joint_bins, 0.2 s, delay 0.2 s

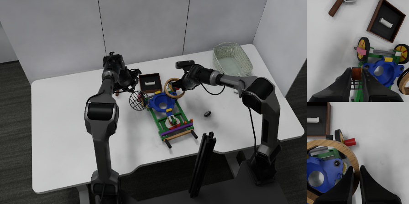R joints 37 108 -78 -24 45 52, 395 -93 129, 45 0 -89, -3 -100 -2, 8. L joints -12 108 -91 -12 64 -32, 404 149 168, 16 -25 -96, 34 -90 29, 13. Camera -433 230 1231, 57 -12 -81, -21 -98 0

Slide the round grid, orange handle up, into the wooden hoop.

128 128 128 128 128 128 0 131 129 128 118 127 106 0
